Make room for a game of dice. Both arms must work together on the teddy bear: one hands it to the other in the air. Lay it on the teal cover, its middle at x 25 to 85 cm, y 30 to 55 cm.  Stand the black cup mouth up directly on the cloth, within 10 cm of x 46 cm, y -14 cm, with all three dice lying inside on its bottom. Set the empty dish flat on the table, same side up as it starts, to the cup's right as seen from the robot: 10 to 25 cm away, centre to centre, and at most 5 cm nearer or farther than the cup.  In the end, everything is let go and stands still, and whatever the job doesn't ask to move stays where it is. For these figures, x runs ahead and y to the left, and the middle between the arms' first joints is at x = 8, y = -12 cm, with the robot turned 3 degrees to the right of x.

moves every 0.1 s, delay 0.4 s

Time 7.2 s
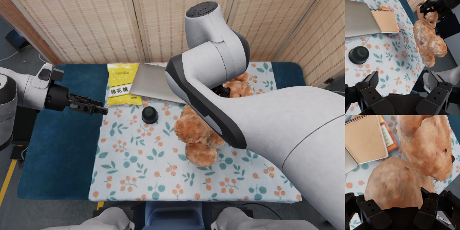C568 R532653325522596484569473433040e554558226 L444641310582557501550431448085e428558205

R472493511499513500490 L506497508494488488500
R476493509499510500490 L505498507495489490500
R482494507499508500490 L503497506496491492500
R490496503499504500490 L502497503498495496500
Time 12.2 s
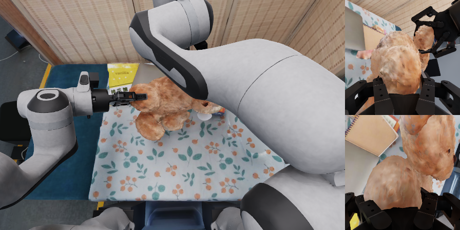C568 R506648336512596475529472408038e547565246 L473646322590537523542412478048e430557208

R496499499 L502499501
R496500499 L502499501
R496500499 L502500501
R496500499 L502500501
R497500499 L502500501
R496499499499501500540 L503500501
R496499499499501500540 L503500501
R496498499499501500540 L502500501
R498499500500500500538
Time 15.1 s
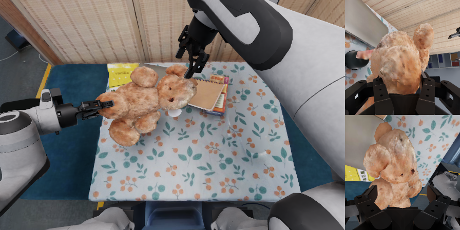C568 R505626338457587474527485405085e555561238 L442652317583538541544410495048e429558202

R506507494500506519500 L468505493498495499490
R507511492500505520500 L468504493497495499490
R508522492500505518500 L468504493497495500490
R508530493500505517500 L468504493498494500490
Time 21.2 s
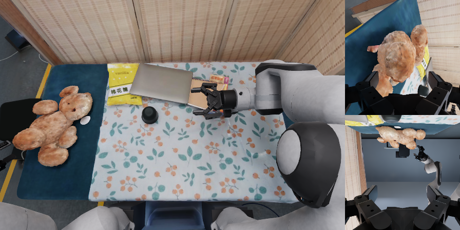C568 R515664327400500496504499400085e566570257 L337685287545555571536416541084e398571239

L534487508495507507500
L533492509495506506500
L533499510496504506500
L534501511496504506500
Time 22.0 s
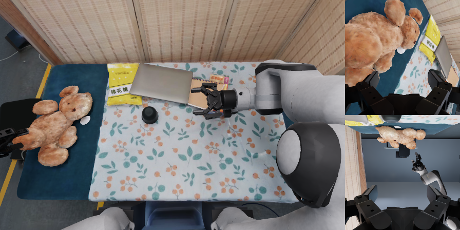C568 R515664327400500496504499400085e566570257 L360672295543574551563434542084e420558214

L533502511496504505500
L532503510496505505500
L532502511496505506500
L532502511497504506500
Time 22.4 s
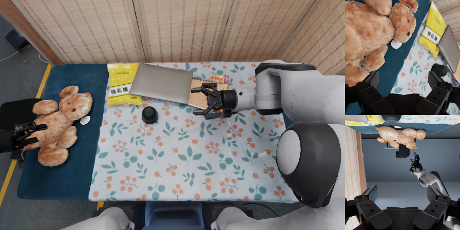C568 R515664327400500496504499400085e566570257 L374674300541580544571442540084e424558208

L533503510497504506500
L532503510496505505500
L532502511496505505500
L532502512496505506500
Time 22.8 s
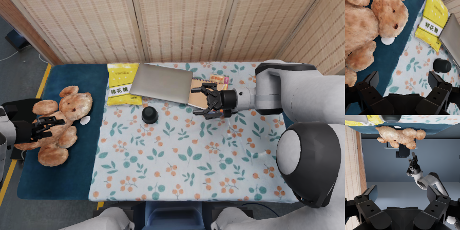C568 R515664327400500496504499400085e566570257 L387675305537585537578450537084e428558205

L531503511497504506500
L532503511496504506500
L531503511496504506500
L531503512496505506500
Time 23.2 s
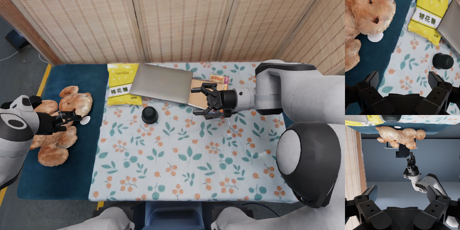C568 R515664327400500496504499400085e566570257 L401677310533590529585458533084e430558205

L530503513497505506500
L529503512496504505500
L530502512496504506500
L530502513496505506500
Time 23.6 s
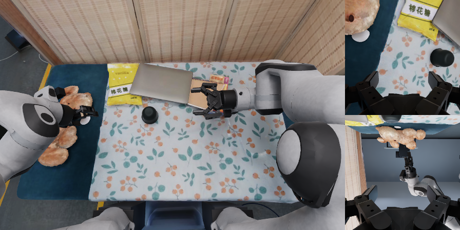C568 R515664327400500496504499400085e566570257 L415678315527594523590467528084e432557207

L530503513496504506500
L530504513496504506500
L529506512496505506500
L529505512496505506500
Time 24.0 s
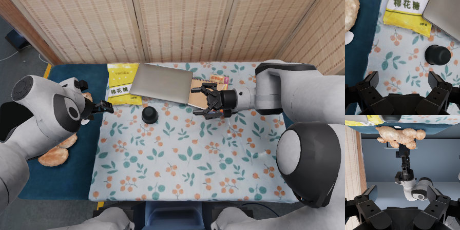C568 R515664327400500496504499400085e566570257 L428680320521597516594476522084e434557213

L528508511496504506500
L529509511496504506500
L529511511497503505500
L528511511497503504500
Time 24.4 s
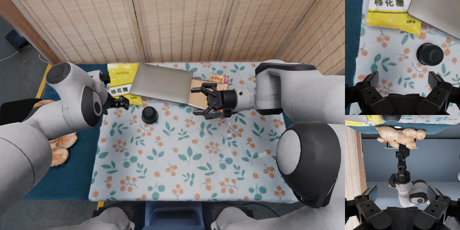C568 R515664327400500496504499400085e566570257 L441682326514599510598485516084e436558220

L514506507499501503500
L512506505499501503500
L511507504499502503500
L517509506498502503500
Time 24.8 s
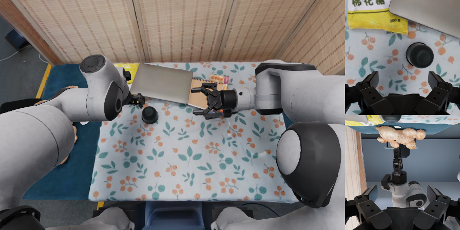C568 R515664327400500496504499400085e566570257 L454687330507600504599492510084e438559229

L510505505
L503502503
L503503501499500502500
L506505502
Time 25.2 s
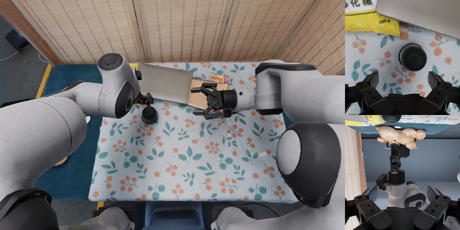C568 R515664327400500496504499400085e566570257 L461690332504600502600496507084e438560235

L506504503499501502500
L503502503
L503502502
L504503502499500502500
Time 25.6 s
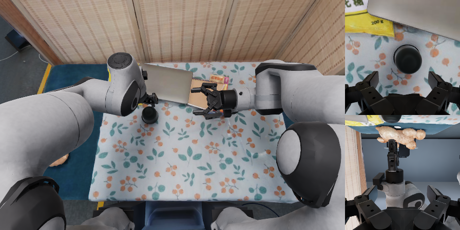C568 R515664327400500496504499400085e566570257 L465692333502600501600497506084e439562239

L503503502
hold
L498499501
L497498500
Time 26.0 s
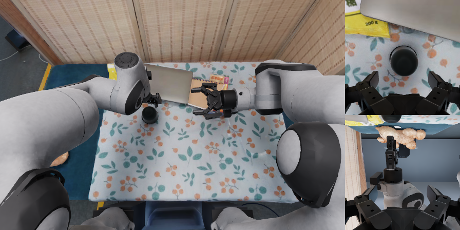C568 R515664327400500496504499400085e566570257 L468694334501600500600499505084e440563242

L497498500
L497498500
L497498500
L497498500
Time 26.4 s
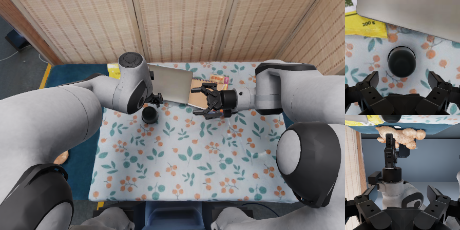C568 R515664327400500496504499400085e566570257 L469695335501600500600499505084e440563243

hold
hold
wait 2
L500513499
L500526499
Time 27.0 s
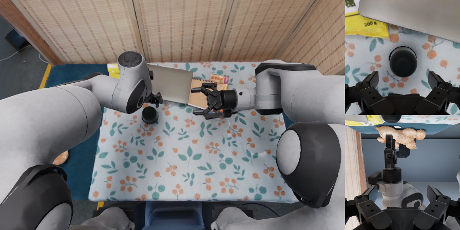C568 R515664327400500496504499400085e566570257 L468694335500600500600500505084e440563244

L500537500
L501534502
L500518502
L501513502
L501513501
L501518501
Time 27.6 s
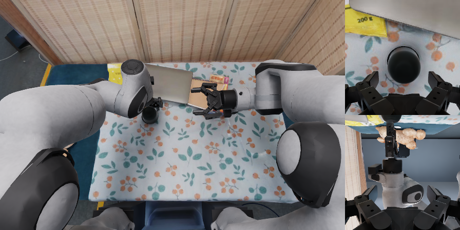C568 R515664327400500496504499400085e566570257 L468705334500600499600500505084e440566249

L501516502
L500508503
L501505502
L501506501
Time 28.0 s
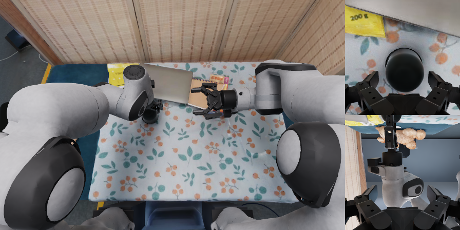C568 R515664327400500496504499400085e566570257 L468711334500600499600500505084e440568254

L501509501
L500510502
L501506502
L501504501
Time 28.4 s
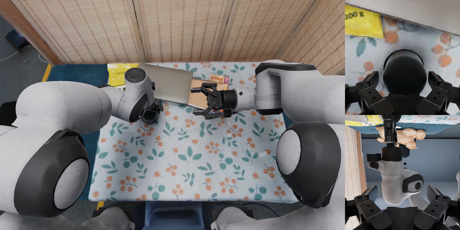C568 R515664327400500496504499400085e566570257 L468714334500600499600500505084e440570257

L501502501
L500503501500500500460
L500503501500500500460
L501502501500500500460
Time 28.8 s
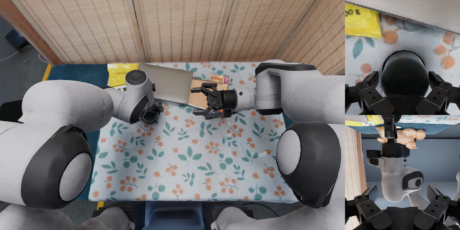C568 R515664327400500496504499400085e566570257 L468717334500600499600500505084e441572259

L501501502501500500460
L501502501500500500460
L501502501500500500460
hold
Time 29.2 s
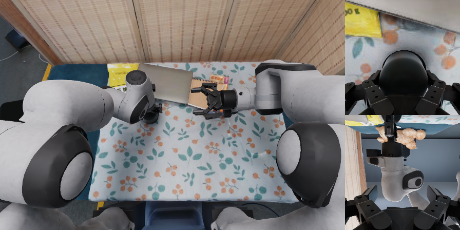C568 R515664327400500496504499400085e566570257 L468718334500600499600500505072e441572259

L500496500
L500490500
L500476500
L501466499
L502464497500501497490
L504468496500501495490
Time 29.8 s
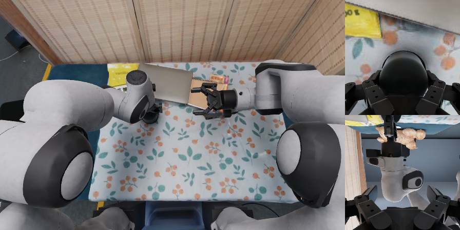C568 R515664327400500496504499400085e566570257 L468717335499600500600501505071e441571258

L505475495500500488490
L508477495500500483490
L509480495501500479490
L510480495501500480490
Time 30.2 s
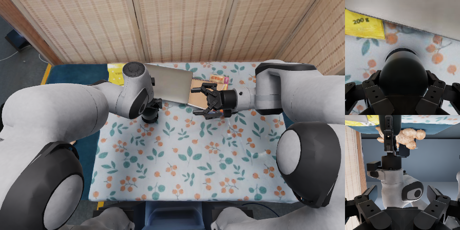C568 R515664327400500496504499400085e566570257 L469705335501600500600499505071e440567250

L513479494501501480490
L512478495501501480490
L510479495501500480490
L510480495501500480490
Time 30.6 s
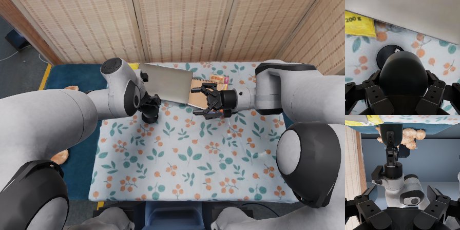C568 R515664327400500496504499400085e566570257 L471696334524597501597476505071e438563243

L513479495502501480490
L512479495502501480490
L511480495501500480490
L509482496501500480490
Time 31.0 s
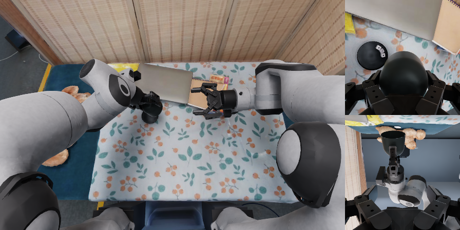C568 R515664327400500496504499400085e566570257 L476688332550587502586450505071e437561239

L509483497502500481490
L510485497502500481490
L510485497502500480490
L509485496502500480490
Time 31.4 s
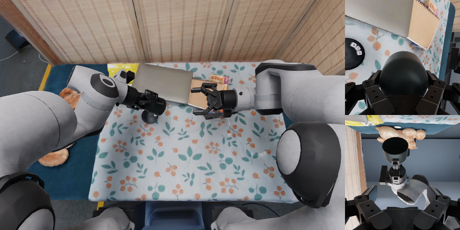C568 R515664327400500496504499400085e566570257 L481680330572569502569428504071e435561238

L508485497502500480490
L509485497501500480490
L510485497501500480490
L509485498502499481490
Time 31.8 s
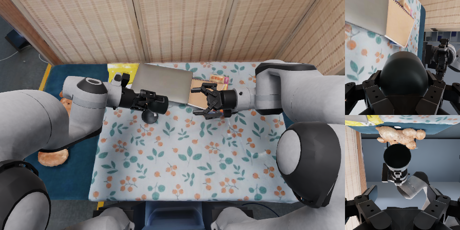C568 R515664327400500496504499400085e566570257 L485674329588547503547412503071e432562240

L509484498502499481490
L509484498502500481490
L505491499501500488490
L501497502501500496490
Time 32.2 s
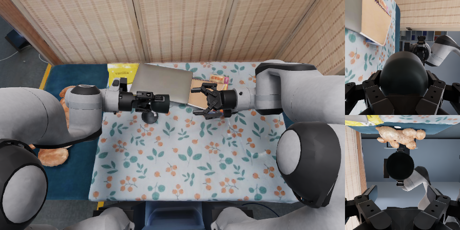C568 R515664327400500496504499400085e566570257 L488669327598520504520402502071e428565247

L500497501
L501496500
L500498499
hold
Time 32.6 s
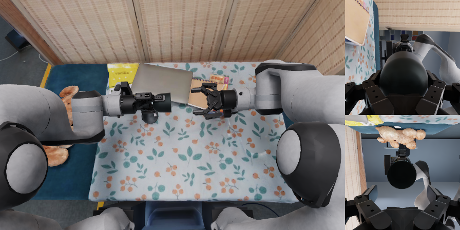C568 R515664327400500496504499400085e566570257 L491665326600500504500400501071e424568253

hold
R489501500
R478502501
R469503501
R470503501
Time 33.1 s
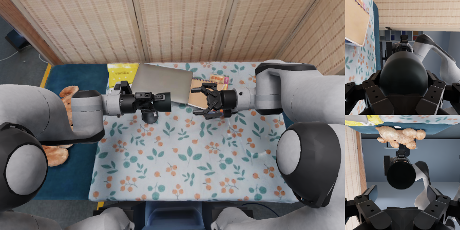C568 R515664327400500496504499400085e566570257 L491664327600500504500400500071e424568252

R474501500
R476501499
R484500499
R486500500
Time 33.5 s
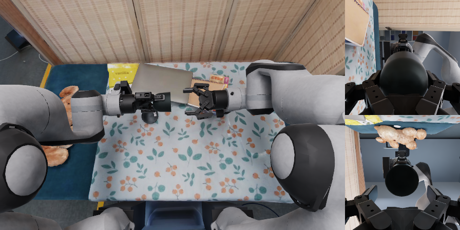C568 R506664327400500495505499400085e564570257 L491664326600500504500400500071e425568252

R488500500
R485500499
R487501499
R492500500
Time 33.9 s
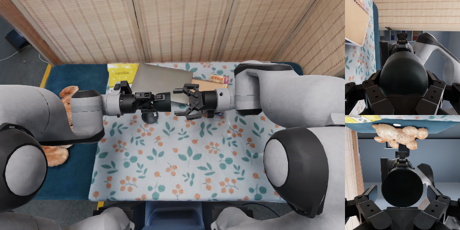C568 R497665327400500496504499400085e561570257 L491664326600500504500400500071e424568252

R494500500
R492500500
R491500500
R494500500
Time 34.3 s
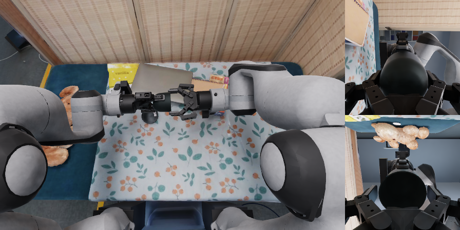C568 R492665327400500496504499400085e559570257 L491664326600500504500400500071e424568252

R497500500
R498500500
R498500500501500501460
R498500500501500500460
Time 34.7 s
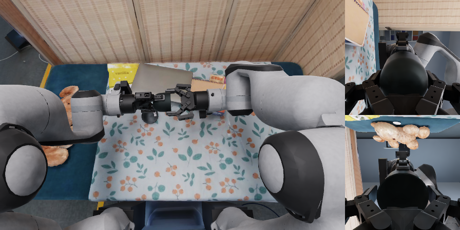C568 R489665327400500496504499400085e558570257 L491664326600500504500400500071e425568252

R499500500500500500460
R500500501500500500460
R500500501500500500460
R500500501500500500460
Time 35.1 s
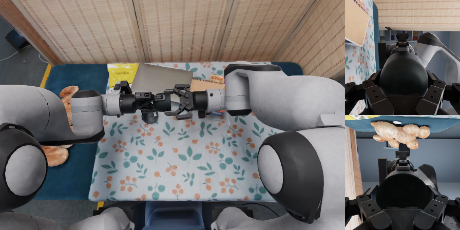C568 R488665327400500496504500400078e558570257 L491664326600500504500400500071e424568252

L500500500500500500514
L500500500500500500514
L500500500500500500514
L499500500500500500507
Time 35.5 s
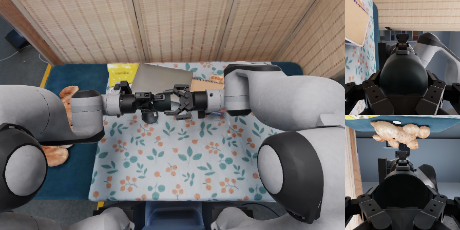C568 R488665327400500496504500400075e558570257 L491664327600500504500400500071e424568252

R506501499 L485500500
R511501499 L471500499
R515504497500500497490 L463503500500500501460
R514506495500499493490 L467507501500500502460
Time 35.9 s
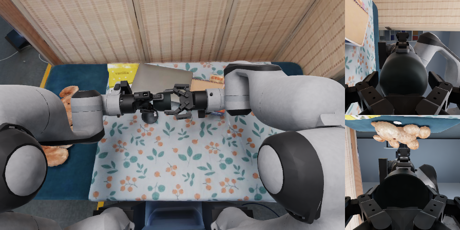C568 R488665327400500496504500400075e558570257 L491664326600500504500400500085e424568252

R509510490501499486490 L484510503499500509460
R507511488501500482490 L493511503498500516460
R505514485501500480490 L499511504498500521463
R505515484501500481490 L501511503498499520472
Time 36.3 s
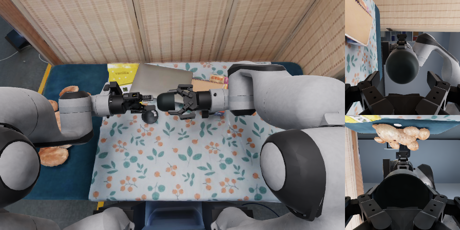C568 R492666327400503496504499400075e559569256 L480665326600501505501400500076e422568251

R506516487501500480490 L500517504498499519482
R506515487501500480490 L500518504498499519492
R505514486501500480490 L501516505498499520500
R506515485501500481490 L501515505498499520500
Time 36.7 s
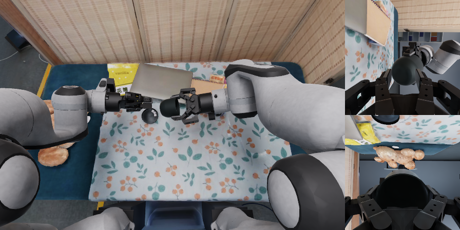C568 R495672322404527496504500400075e558564246 L476669328597524505524403502037e425565245

R507516486501500481490 L501516504498499519500
R507515486500500481490 L501516505498499519500
R506515487500500480490 L500516504498499520500
R506515486501500480490 L500515504498500520500
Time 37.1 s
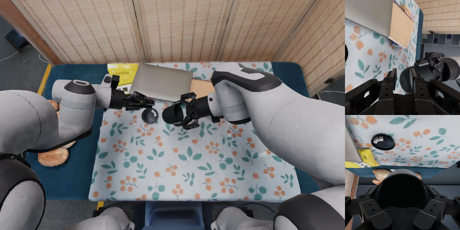C568 R498678318415553496504500400075e556561236 L476676329587550505549413505024e431562240

R507515486501500480490 L500515504498500519500
R507515486501500481490 L499516504498499519500
R508515487501500480490 L499517505499499520500
R508514487501500480490 L500516505499499520500
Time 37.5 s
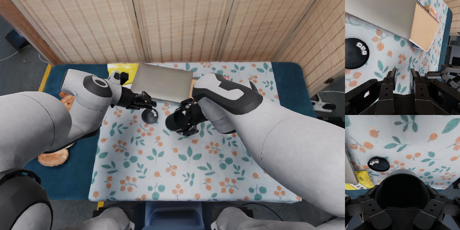C568 R500685313433575497504500400075e554559229 L476683331569572504571430507024e435561238

R508514487501500480490 L499518504498499520500
R508514487501500480490 L498519504498499520500
R508515489501500480490 L499526505498499520500
R507516490501500480490 L499531506499499520500
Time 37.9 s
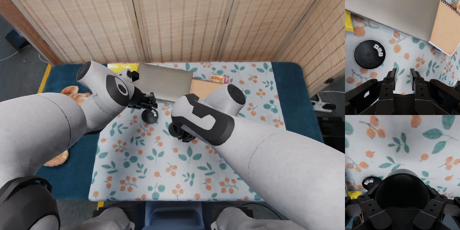C568 R503691307456590498504500400075e552558225 L476689332547588503588453509024e437561238

R507519493501500482490 L499535505499499520500
R506520495501500485490 L499531505499499518500
R504513498501500492490 L499518504499499512500
R502512500 L499506504500499505500
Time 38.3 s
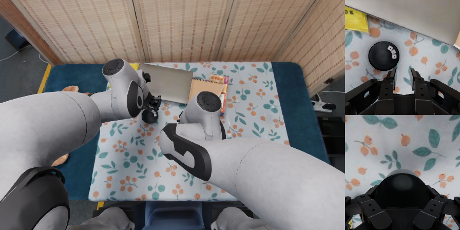C568 R505698302483599499505500400075e550558225 L475698333521598501597479510024e440564244

R502513499 L498499503
R501517498
R501514499
R502509500
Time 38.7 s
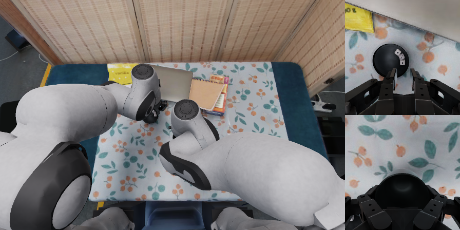C568 R507704300500600500505500400075e549560231 L475708333500600499599500512024e443568252

R502506500
R501506500
R501507500
R501508500
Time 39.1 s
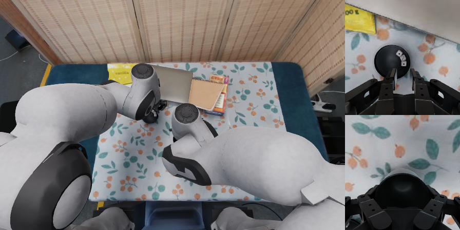C568 R507710299499600500505500400075e548561236 L475708334500600499599500512024e443568252

R500508500
R500504501
hold
hold
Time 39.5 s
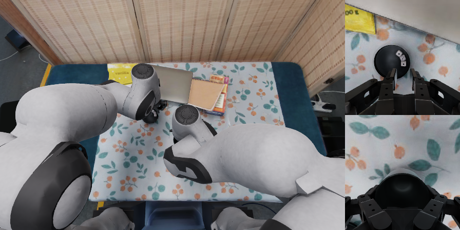C568 R507712299500600500505500400075e548562238 L475708334500600500599500512024e443568252

hold
hold
R501500500500500500514 L500510500
R500500500500500500510 L499520500
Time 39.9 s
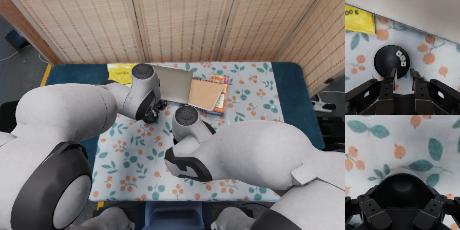C568 R507714299499600500505500400075e548563240 L475708334500600500599500512024e443568252

R500500500500500500510 L499524500500501500500
L499520501
R500490500 L500511501
R500480500 L500509501
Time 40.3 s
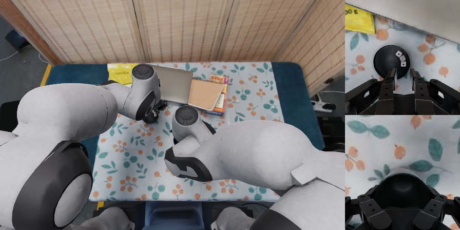C568 R507714299500600500505500400078e548563240 L475710334500600499599500512024e443569254

R500471499 L499506500
R500473498 L499503501
R500480498
R500490499
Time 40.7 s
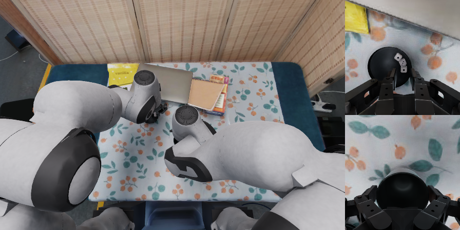C568 R507712300500600500505500400085e548562238 L475718334500600499599500511024e444572259

R500491499 L499501500500500500476
R501491499 L499501500500500500476
R502488499 L499502499500500500480
R501490499 L499502499500500500489
